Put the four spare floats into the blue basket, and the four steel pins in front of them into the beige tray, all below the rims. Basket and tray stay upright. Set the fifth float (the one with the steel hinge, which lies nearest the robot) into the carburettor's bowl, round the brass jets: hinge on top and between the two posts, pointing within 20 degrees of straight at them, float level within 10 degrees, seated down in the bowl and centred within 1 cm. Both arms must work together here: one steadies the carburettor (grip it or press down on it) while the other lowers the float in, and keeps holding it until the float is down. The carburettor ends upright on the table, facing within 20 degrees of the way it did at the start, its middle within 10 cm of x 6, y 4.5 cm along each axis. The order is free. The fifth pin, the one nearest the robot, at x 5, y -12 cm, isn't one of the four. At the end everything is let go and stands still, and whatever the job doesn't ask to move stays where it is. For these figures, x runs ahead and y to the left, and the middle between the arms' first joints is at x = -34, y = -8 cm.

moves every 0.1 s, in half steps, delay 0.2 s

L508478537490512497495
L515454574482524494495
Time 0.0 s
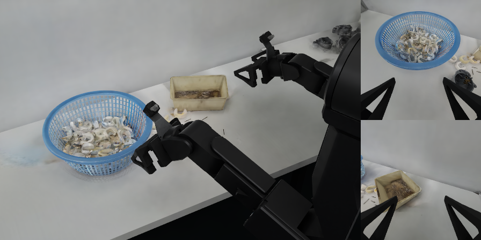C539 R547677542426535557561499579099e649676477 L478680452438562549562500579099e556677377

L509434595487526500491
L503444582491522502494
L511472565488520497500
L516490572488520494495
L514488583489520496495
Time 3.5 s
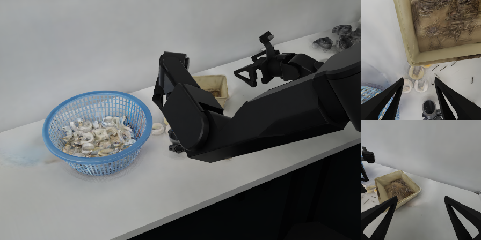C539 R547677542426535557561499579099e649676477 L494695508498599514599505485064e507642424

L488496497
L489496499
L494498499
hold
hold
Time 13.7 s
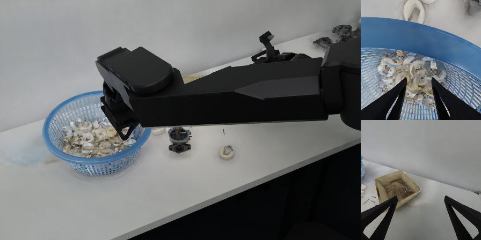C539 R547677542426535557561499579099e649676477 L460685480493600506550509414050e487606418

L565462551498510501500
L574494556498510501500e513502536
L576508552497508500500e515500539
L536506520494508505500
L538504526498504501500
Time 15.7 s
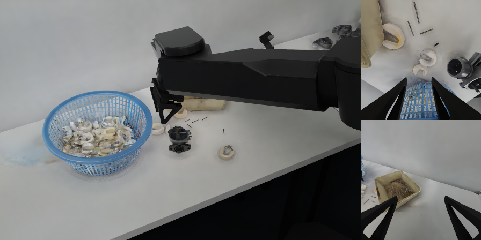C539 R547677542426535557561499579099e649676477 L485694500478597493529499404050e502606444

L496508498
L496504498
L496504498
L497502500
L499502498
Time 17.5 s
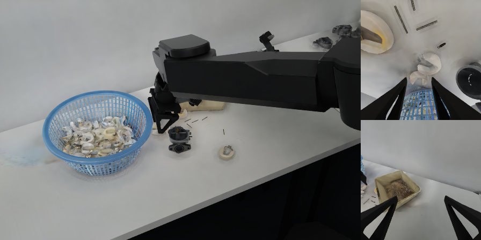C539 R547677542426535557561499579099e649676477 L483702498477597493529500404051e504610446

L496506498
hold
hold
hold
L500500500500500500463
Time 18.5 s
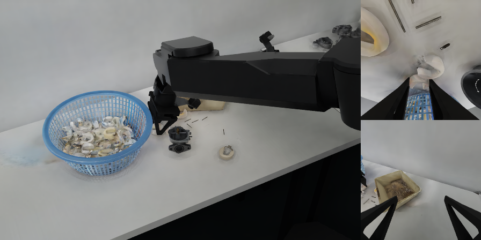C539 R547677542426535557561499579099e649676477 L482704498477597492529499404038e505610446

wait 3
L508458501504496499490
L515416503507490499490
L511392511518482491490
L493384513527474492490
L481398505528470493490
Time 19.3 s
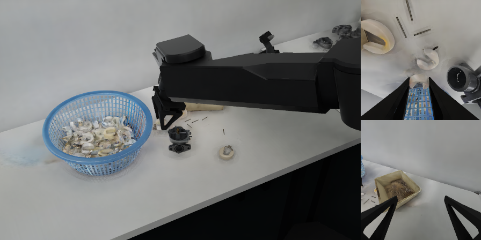C539 R547677542426535557561499579099e649676477 L485690498479598494539503408038e498609438

L479412496525470493490
L457428491523470494490
L436438487525470496490
L421460478522472496490
L418478473518476496490
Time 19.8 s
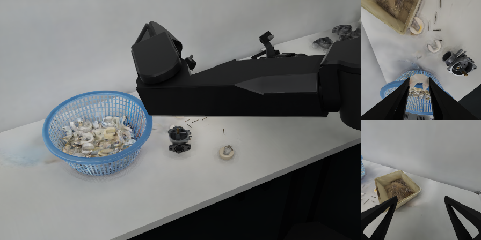C539 R547677542426535557561499579099e649676477 L478675497484598509562517424038e489607423

L416488474513476497490
L442488482509482498490
L434488478510480500490
L426488480513478497490
L410490469513472497490
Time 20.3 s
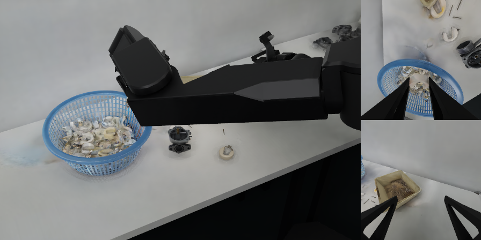C539 R547677542426535557561499579099e649676477 L465674493486597517573522435038e486606415

L411512468514472499490e494510477
L427530471513474497490
L453542476511478491490
L473550478505486496490
L484540487502490499490
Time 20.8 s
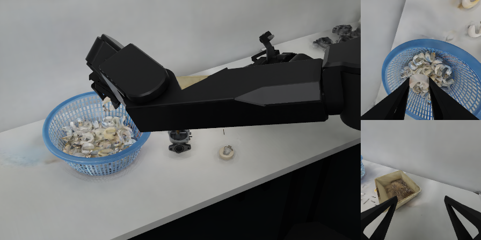C539 R547677542426535557561499579099e649676477 L451678490485595526583527451038e485607413

L495534494502494499490
L499530498
L503526500502496499490
L501520502
L500518500
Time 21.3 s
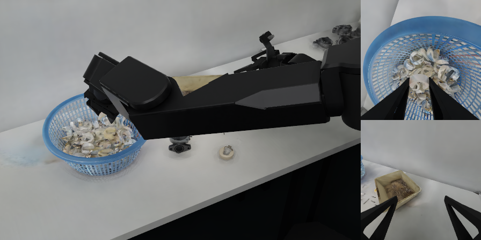C539 R547677542426535557561499579099e649676477 L449686488484595527586527457038e486611413

L498516501
L500516500502496499490
L500516500
L502512499
L498504501
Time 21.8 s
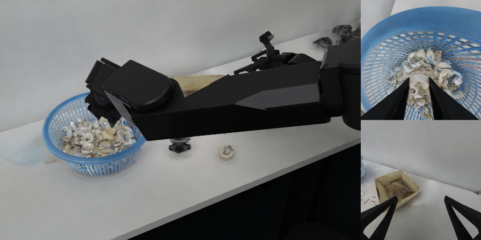C539 R547677542426535557561499579099e649676477 L449690488484595528587527458038e487612414

hold
hold
hold
hold
L498498501500500500514
L498498501500500500514
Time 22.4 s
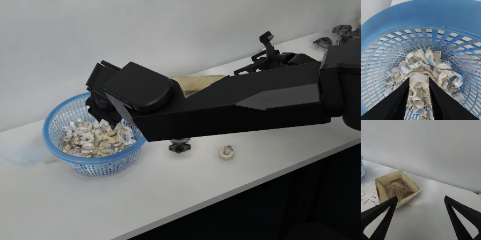C539 R547677542426535557561499579099e649676477 L449691488484595527587527458038e487613414

L498498501500500500512
hold
hold
hold
hold
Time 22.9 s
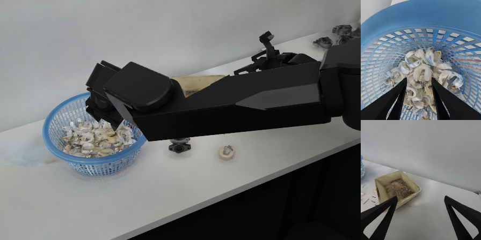C539 R547677542426535557561499579099e649676477 L449691488484595527587527459050e487613414

L503452500505496496500
L504406502509492493500
L530394522521492491500
L552412528521490491500
L580454537517498492500
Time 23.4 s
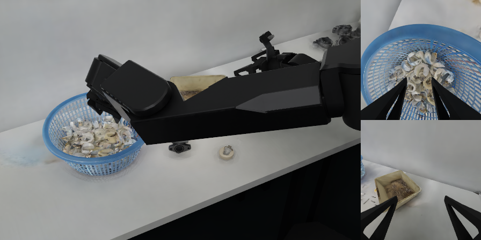C539 R547677542426535557561499579099e649676477 L451679489486595529591524466050e486614410

L587492533512502493500
L582502530509498493500
L553496519508500494500
L557492524508502494505
L563492529509496493505e517540502
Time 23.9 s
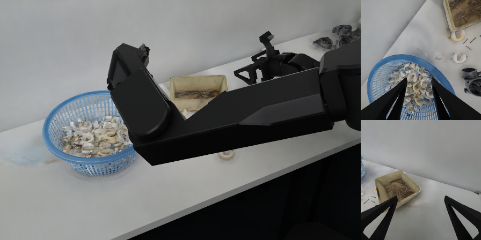C539 R547677542426535557561499579099e649676477 L467674496489592537593523472050e487620404

L585496537511500491500e522552506
L568500528509502493500
L558492526509500495500
L555490525509494495500
L577492533511498494500
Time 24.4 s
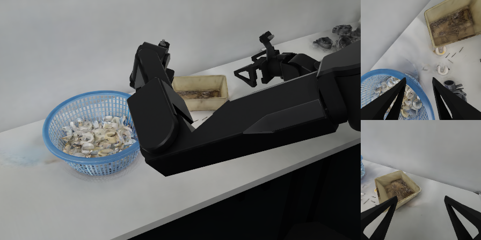C539 R547677542426535557561499579099e649676477 L479674502491590542595520478054e491628405

L565498525506504495500
L556508520509500493500
L552520518513490490500
L564528516511494489500
L553546506514494486506
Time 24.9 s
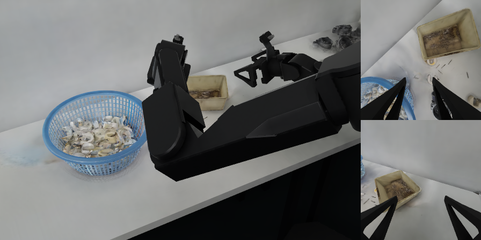C539 R547677542426535557561499579099e649676477 L491675508492587549597517485054e495635406

L522552496520490487506
L508562481516488485500
L498542478505490491500
L484530487500492497500
L479524499503494500500
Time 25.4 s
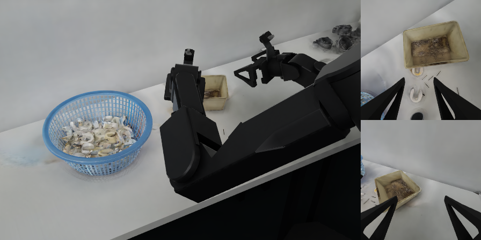C539 R547677542426535557561499579099e649676477 L503687510500580559599507491059e502645404

L483532501502494496500
L490530500502494496500
L498526501
L504522502
L498518501500498497500
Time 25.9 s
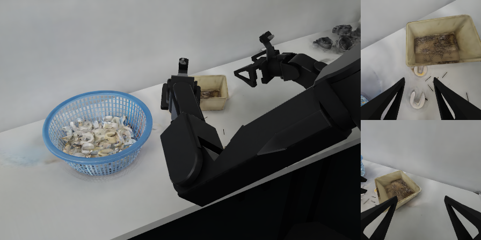C539 R547677542426535557561499579099e649676477 L499693511498579562600506496059e504647403

L498518501e511514501
L500518500500498497500e513514500
L504516502503496495500
L500508500
L498504497
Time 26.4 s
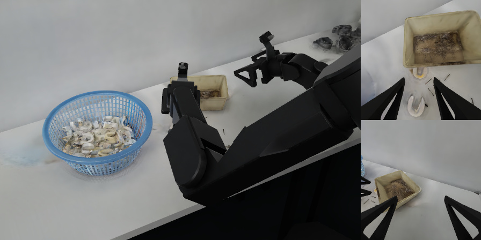C539 R547677542426535557561499579099e649676477 L499696512498578563600505497059e505649404

hold
hold
hold
hold
hold
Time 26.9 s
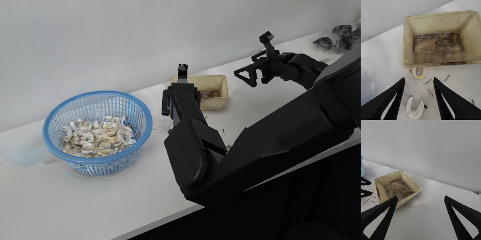C539 R547677542426535557561499579099e649676477 L499696511498578563600504498059e506649405

hold
L502512506
L504522512
L508528514
L506518508
L502516506
L499514508
L499514511
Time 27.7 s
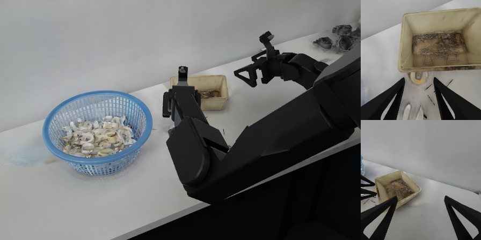C539 R547677542426535557561499579099e649676477 L499700514498577564600504499059e507650407

L500512513
L496508514
L493504513
L496504508
L500504503
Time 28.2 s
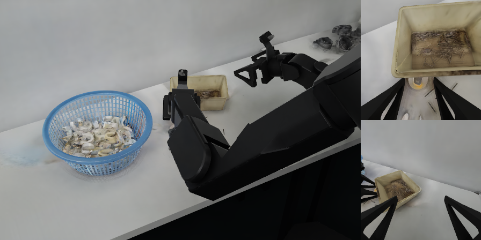C539 R547677542426535557561499579099e649676477 L499703516498577564600504499059e508650409

hold
hold
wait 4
L501504502497502500460
L501504502497502500460
L494502499498498501468
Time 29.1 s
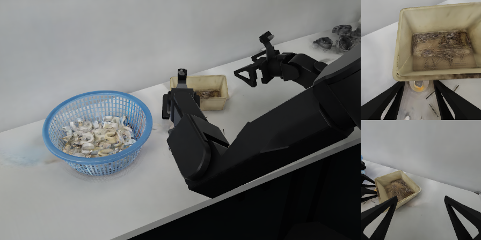C539 R547677542426535557561499579099e649676477 L500703516500577564600503496046e508649410

L492502496498498501476
L493502498498498501476
L495502497498500501476
L495502497
L495502497
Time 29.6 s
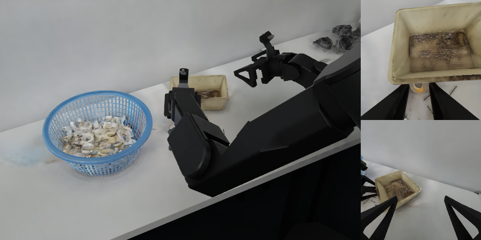C539 R547677542426535557561499579099e649676477 L500703517499577563600504496038e507649410

L495502497
L495502497
L495502497
L496502498
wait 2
L498460478494496499490
L499420460492494499490
L500376474493496498490
L506362498489494496490
L494360505489494496490
L478360497490494497490
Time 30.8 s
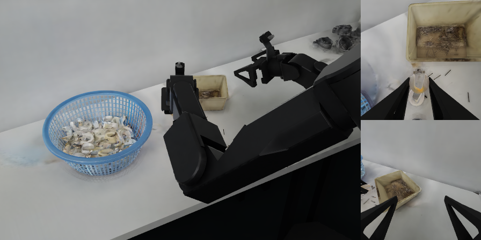C539 R547677542426535557561499579099e649676477 L497687507496589546600502505038e503646406

L461414477494494499490
L454458465497498500490
L443488443493496498490
L458492462
L458488467497496500490e472468471
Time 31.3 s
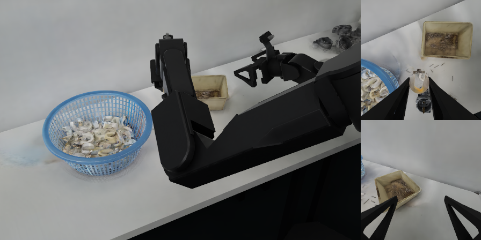C539 R547677542426535557561499579099e649676477 L487674500496592538600501510038e497638404

L456486463496498498490e468460469
L432486446494496505490
L453494460496496501490
L463494466496498498490
L459488464496498498490e476462473
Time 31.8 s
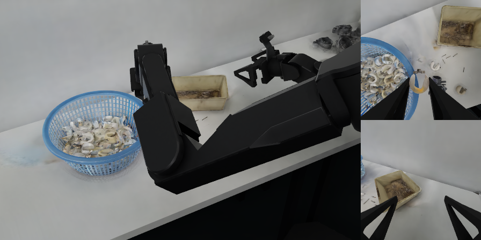C539 R547677542426535557561499579099e649676477 L477674491495594533599501513038e492632397

L439486451496494501490e471452467
L447490458494496505490
L462496464494498499490
L464498464495500497490
L445494452493496498490
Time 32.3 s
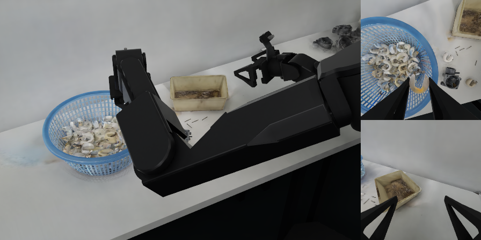C539 R547677542426535557561499579099e649676477 L467673482496596528599500514038e488625391

L452492459496494501490e481458476
L461510467496494501490e486466486
L466532466491500502490
L466542466492496496490
L477528474493496498490
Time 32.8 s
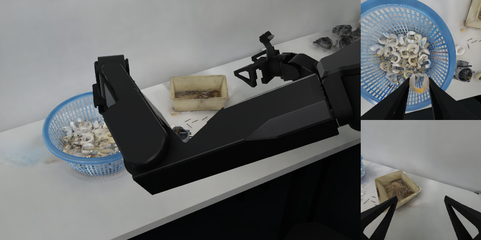C539 R547677542426535557561499579099e649676477 L456677472496598522598500518038e486620389

L493528491
L504532502500500500490e500498510
L506534501e500498513
L508530501496502498490
L505516509
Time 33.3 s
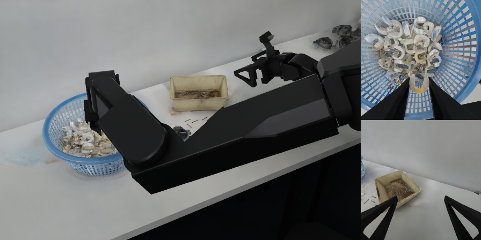C539 R547677542426535557561499579099e649676477 L453685468496598517598501520038e486620390

L510514515
L514514517
L513514513499504498490
L511514511
L513516513
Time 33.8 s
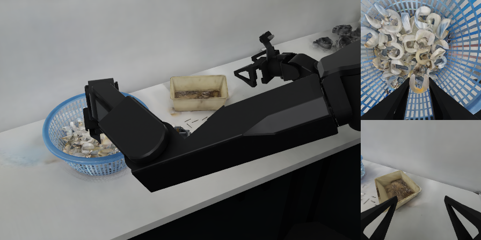C539 R547677542426535557561499579099e649676477 L452689468496599516598501522038e486620392

L513510513
L514506512
L514504512
L516502513
L516502513
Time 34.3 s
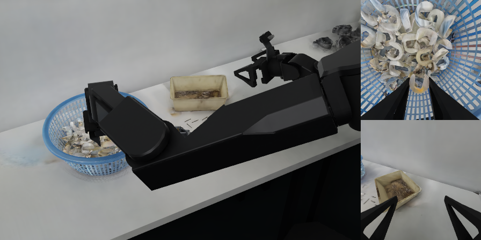C539 R547677542426535557561499579099e649676477 L452690468495599516598501522038e486621393

L513502510
L508502507
L505500503
L504498505
L502498503
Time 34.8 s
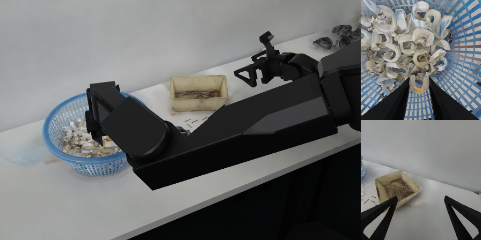C539 R547677542426535557561499579099e649676477 L453691469496599516598500521038e486621393

hold
hold
hold
L500500500500498500514
L500500500500498500514
L502500499500500500512
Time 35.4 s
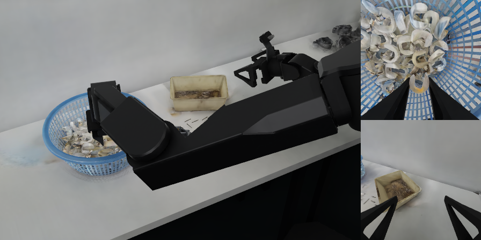C539 R547677542426535557561499579099e649676477 L453691470496599516598500520039e486621393

hold
hold
hold
hold
L499452498497498500500
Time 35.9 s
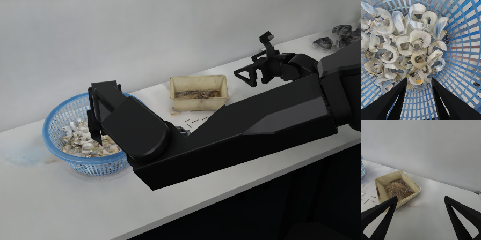C539 R547677542426535557561499579099e649676477 L454691470496599516598500520050e486620393

L500404500494496499500
L525392531498498501500
L542402553501496504500
L567452559500500500500
L578484563e499486544
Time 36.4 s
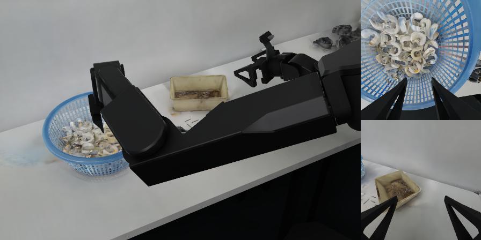C539 R547677542426535557561499579099e649676477 L457675472495599509597502526050e485618394

L571496558499504498500e499480547
L539494530495504504500
L539486540498502501500
L549488543497498500500e502480544
L563490555e504474558
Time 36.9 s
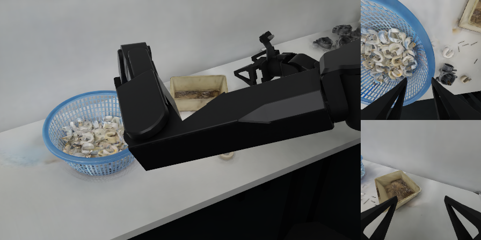C539 R547677542426535557561499579099e649676477 L473675483498600507596500527050e485616403

L545486541498506504500
L542492538498502501506
L548500539494498499506
L562502550e513476566
L544500539498502501500e508466552
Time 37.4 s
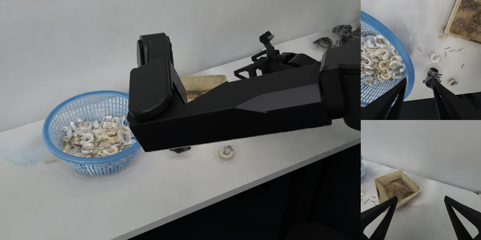C539 R547677542426535557561499579099e649676477 L484674492498600504596501528055e487614412

L513518520488496504500
L506546513482486499500
L514560517479486499500
L512558509485492497500e526496556
L498550497489494499500e516488536
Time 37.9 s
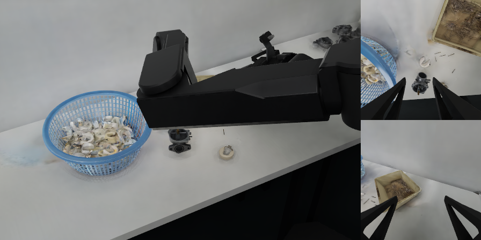C539 R547677542426535557561499579099e649676477 L493681499498600495595504531055e491612424

L473532491491494507500
L477518500497494505500
L494516505498496501500
L495516504497498500500e509488521
L496520498e509486521
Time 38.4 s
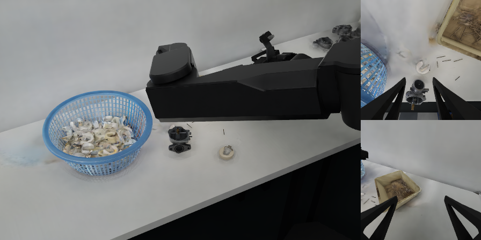C539 R547677542426535557561499579099e649676477 L493690499499599489594504535055e495613432

L488514497494498505500
L485502504
L492504509
L495504504
L494500502e504486512
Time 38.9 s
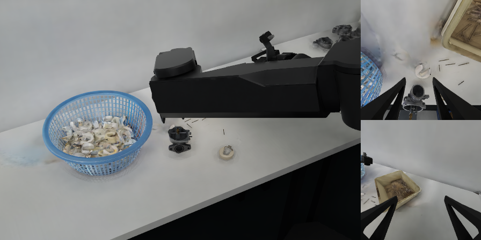C539 R547677542426535557561499579099e649676477 L493695498500599487593505535055e497612434

L496498501e501484512
L487492503
L491488507
L492490506
L497494505
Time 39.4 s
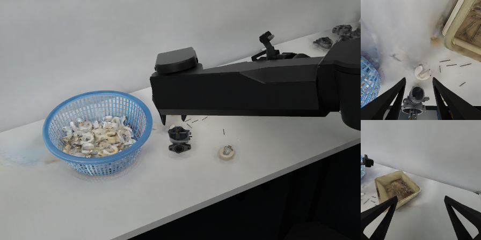C539 R547677542426535557561499579099e649676477 L494696498500599486593505535055e497612436

L495496504
hold
hold
hold
hold
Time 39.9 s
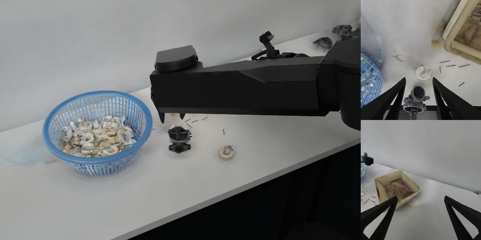C539 R547677542426535557561499579099e649676477 L493695498500599487593505536055e497611436

L506514495500500500495
L512524493500498500495
L519530488
L522532486
L519530488
L515524493e507504509
L512522496e509502511
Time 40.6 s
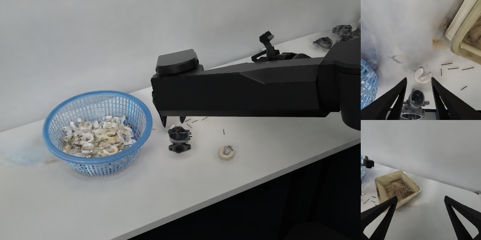C539 R547677542426535557561499579099e649676477 L494699497499599487593505537051e498613436

L506520495
L499516498
L499514496
L503512498
L508512497
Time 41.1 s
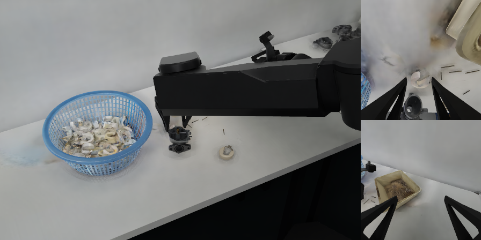C539 R547677542426535557561499579099e649676477 L495702497500599487593505538051e499613437

L508510497
L506508495
L505508496
L505508496
L505506496
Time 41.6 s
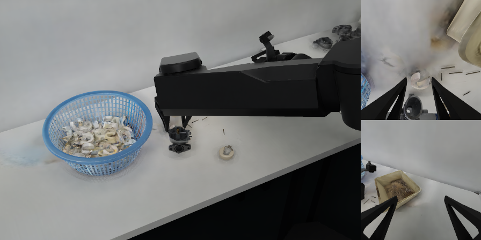C539 R547677542426535557561499579099e649676477 L495703497499599487593505537051e499614437

L503504498
hold
hold
L499500498500502500463
L499502498500500500463
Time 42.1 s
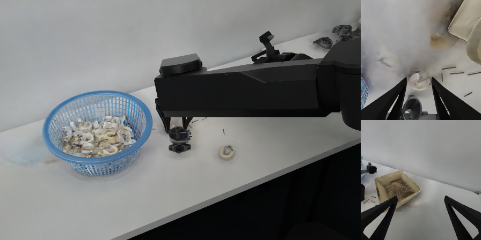C539 R547677542426535557561499579099e649676477 L496704496500599487593505537045e499614437

L499500498500500500476
L499500498499500498476
L499500498499500498476
hold
hold
hold
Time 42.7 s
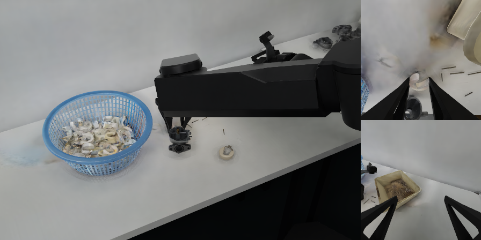C539 R547677542426535557561499579099e649676477 L496704497500599487593505536039e499613437

hold
L498456504501502502490
L499414508502504503490
L498380514512514506490
L490370510516516508490
L478386492516520508490
L465400484519522508490
